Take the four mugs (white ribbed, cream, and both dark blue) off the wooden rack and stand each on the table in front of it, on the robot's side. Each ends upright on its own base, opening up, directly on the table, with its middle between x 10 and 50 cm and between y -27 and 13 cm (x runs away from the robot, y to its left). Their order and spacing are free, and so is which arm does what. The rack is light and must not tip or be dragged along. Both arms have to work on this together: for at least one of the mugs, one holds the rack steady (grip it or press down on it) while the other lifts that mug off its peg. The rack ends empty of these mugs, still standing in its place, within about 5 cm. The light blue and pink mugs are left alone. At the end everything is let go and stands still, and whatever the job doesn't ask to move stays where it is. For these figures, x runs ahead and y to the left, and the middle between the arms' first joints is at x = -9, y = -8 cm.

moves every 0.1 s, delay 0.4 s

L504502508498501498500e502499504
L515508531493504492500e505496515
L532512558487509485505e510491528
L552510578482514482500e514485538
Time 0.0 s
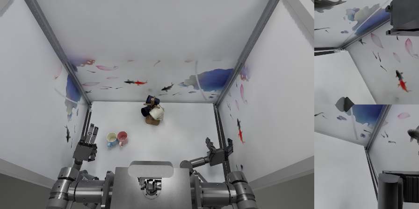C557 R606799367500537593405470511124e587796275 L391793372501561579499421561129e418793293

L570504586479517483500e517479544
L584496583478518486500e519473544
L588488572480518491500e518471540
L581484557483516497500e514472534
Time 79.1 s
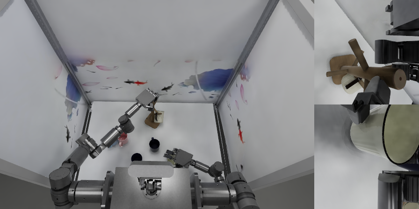C557 R534832345474596510558524422066e604793260 L495781437514599502526494596000e409760340

R500502500
R500502500
R500502500
R500502501
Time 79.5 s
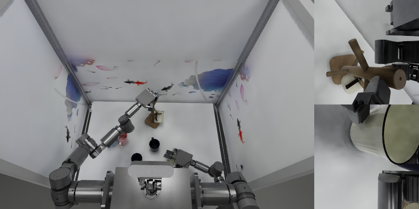C557 R534833346474596510558524422066e604793260 L495781437514599502526494596000e409760340

R501502501
R501502500
R500502500
R500503500
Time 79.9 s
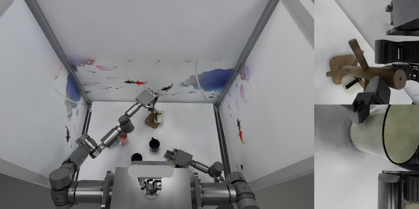C557 R534834345474596510558524422066e604794261 L495781437514599502526494596000e409760340

hold
R500500500
hold
hold
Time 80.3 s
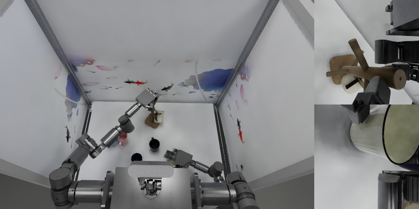C557 R534834346474596510558524422066e604794261 L495781437514599502526494596000e409760340

hold
R500500500500500500540
R500500500500500500540
R500500500500500500526
R500500500500500500510
R500500500500500500505
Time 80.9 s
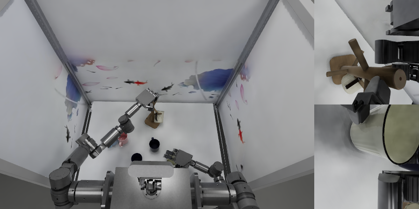C557 R534835346473596511557525422071e603794261 L495781437514599502526494596000e409760340

hold
hold
hold
R500491497
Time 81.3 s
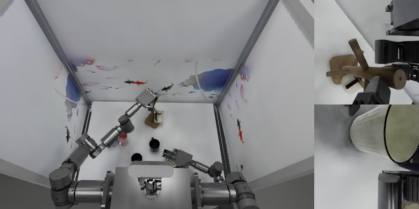C557 R534835346473596511557525422101e604793261 L495781437514599502526494596000e409760340

R500481494
R500478493
R500478493
R500478493
R500478493
R501488496
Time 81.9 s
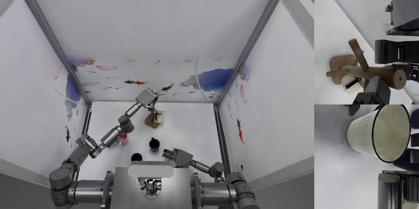C557 R533828344473596511557525422101e604793258 L495781437514599502526494596000e409760340

R501498499
hold
hold
hold
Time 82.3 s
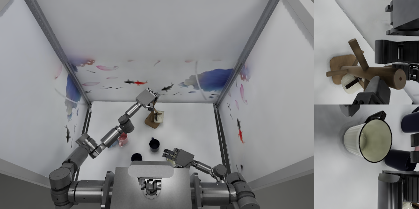C557 R533819342473596511557525422102e605792254 L495781437514599502526494596000e409759340

L501500500499500500540
L500499500500500500540
L500499500500500500532
L500501500499500500515
L500500500500500500507
hold
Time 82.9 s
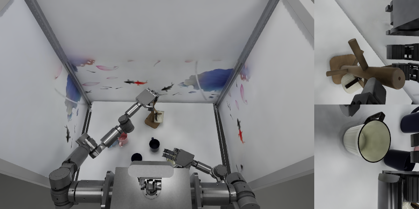C557 R533820342473596511557525422102e606792254 L495781437514599502526494596029e409759340

hold
hold
L500500501499494502500
L500501502497488503500
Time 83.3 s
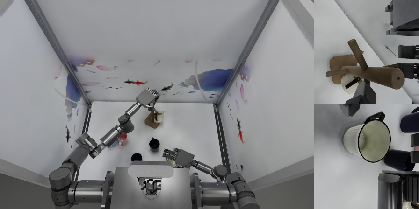C557 R533820342473596511557525422102e606792254 L495781437514599502526494596051e410759340

L501501501497489503500
L500501500498487502500
L500500500499484501500e532509484
L500501499499482501500e537506481
L499500500500482502500
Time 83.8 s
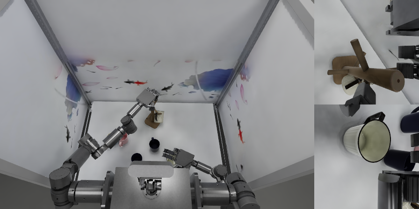C557 R533820342473596511557525422102e606792254 L494781438511599501516497599051e414760338

L501501498500483500500
L500500499501483501500
L499499500503482501500
L499497500505482500500
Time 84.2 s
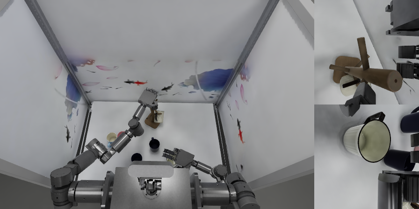C557 R533820342473596511557525422102e606792254 L494781438510600502488500599052e428761332

L500497500504490501500
L500497500
hold
hold
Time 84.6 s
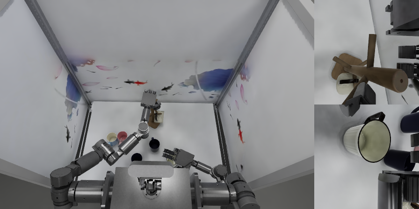C557 R533820342473596511557525422102e606792254 L494783438511599506462498593052e438756330

hold
hold
L499500500
L497500500
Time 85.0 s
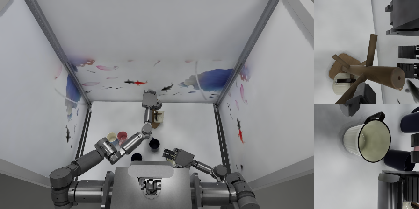C557 R533820342473596511557525422102e606792254 L494782438509599508461496592052e440753330

L498501500500500500460
L499501500500500500460
L500500500500500500491
L500500500500500500494
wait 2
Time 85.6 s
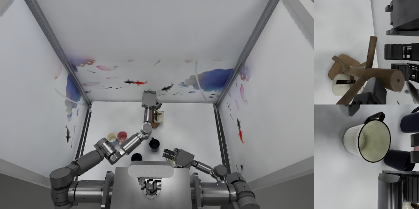C557 R533820342473596511557525422102e606792254 L493781438509599509460496592013e440754330

hold
L501498500500506500500
L502497500500512500500
L503500500500513499500
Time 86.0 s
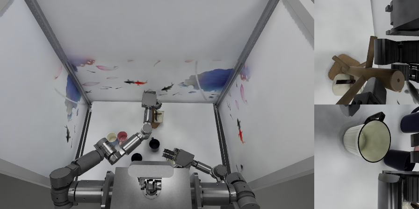C557 R533820342473596511557525422102e606792254 L493781438509599509460496592001e439755330

L503501500500513499500
L502500499500513499500
L502501499500513499500
L503500499500513499500
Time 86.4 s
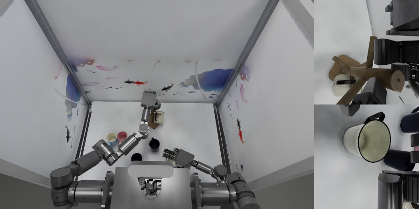C557 R533820342473596511557525422102e606792254 L494781438509599507473495596001e434760330

L503500500499513499500
L503500500499513499500
L503499500500513499500
L501499500500507500500
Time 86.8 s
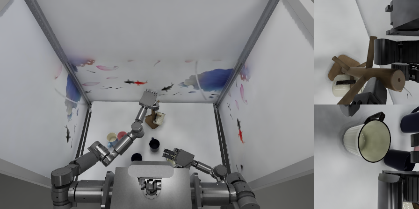C557 R533820342473596511557525422102e606792254 L495781437510599506490495599000e427764331

L501499500500507500500
L502500499500510500500
L500499501500508500500
L501499501500508500500
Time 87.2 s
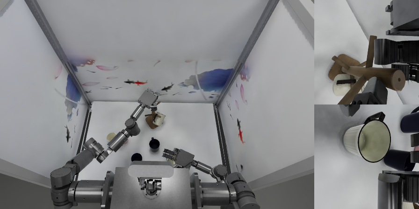C557 R533820342473596511557525422102e606792254 L496782438512599503508496600000e418763336

L502499500500511500500
L502499500500508500500
L501499500501507500500
L502500499501509500500
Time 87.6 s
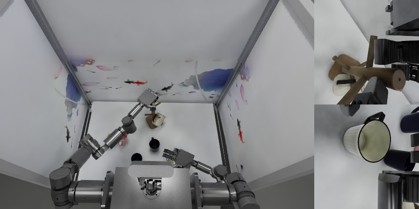C557 R533820342473596511557525422102e606792254 L497781437512599502521496598000e413759339

L502500499500508499500
L501501500500509500500
L501501500500512500500
L501499500500508500500
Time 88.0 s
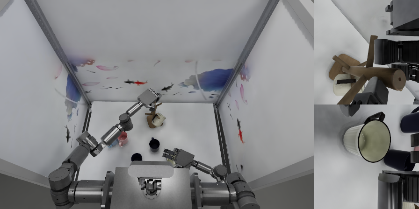C557 R533820342473596511557525422102e606792254 L498781437512599501532495595000e411756342

hold
hold
hold
hold
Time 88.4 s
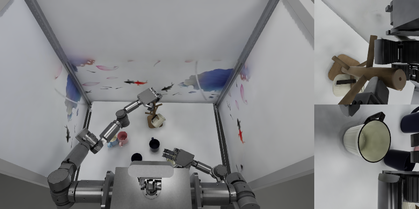C557 R533820342473596511557525422102e606792254 L497782437512599499545495589000e412750344

R500499501499500501500e500500501
R501497504496501502500e501501504
R502493509492503504500e502502507
R503489513489504507500e502503511
R504485517487504509500e503504515
R504480520486504511500e503504518
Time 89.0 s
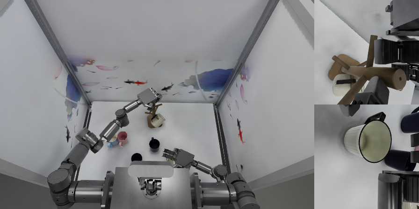C557 R533820341472596509557524421102e606792255 L498782437512599499546495589000e412750345

R504476523485505512500e503504519
R505472524483505513500e504503519
R506469524484505515500e504503520
R507466525485505516500e504502520
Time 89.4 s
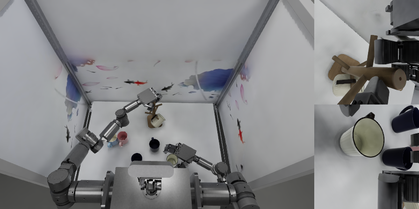C557 R535815347461592494551516415102e607793259 L498782437512599499546495589000e412750345

R507464524485504516500e504501520
R507465523487503515500e503501519
R507467520490502513500e503500517
R507472516492502511500e502500514
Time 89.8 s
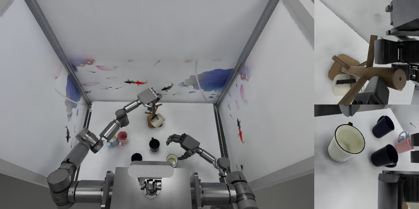C557 R537801358439575474542502409102e609794268 L498782437512599499546495589000e412750345

R505479512494501509500e502500510
R503487507496500506500e501500507
R501495503e500500503
hold
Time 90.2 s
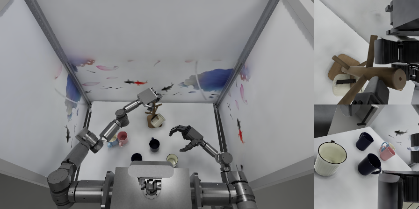C557 R540787366425556465539495408102e610795274 L498782437512599499546495589000e412750345

hold
hold
hold
R500500503e500500501
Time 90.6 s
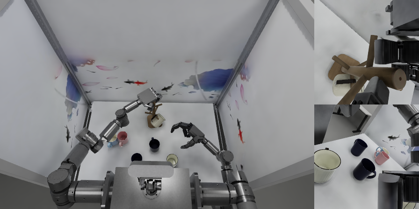C557 R541784367422551463539493408102e610795277 L498782437512599499546495589000e412750345

R499502510498502501500e499500505
R496505519496504503500e496501510
R494508528494505505500e494501516
R492511536492505506500e492500522
R490514542490506506500e491499527
R488517546489508506500e489498529
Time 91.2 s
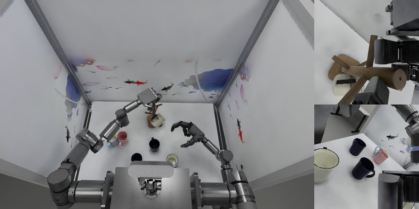C557 R541785372420549464536491407102e609795280 L498782437512599499546495589000e412750345

R486521548488508505500e488496531
R484525548486508504500e488494534
R483527548486508503500e487491536
R483530545485508501500e487489536
